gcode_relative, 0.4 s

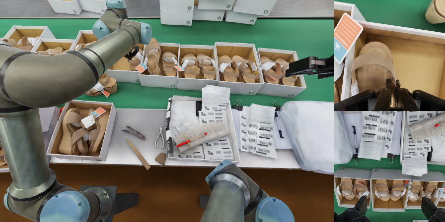R 373 -376 406, 46 0 -89, 2 100 1, 87. L 745 239 89, -1 4 -100, -7 100 4, 7. Camera 68 -3 757, 46 2 -89, 3 -100 -1

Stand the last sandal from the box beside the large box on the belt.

T2 G91 G1 X0.6 Y9.5 Z50.0 A0.0 B0.0 C0.0 S0.0
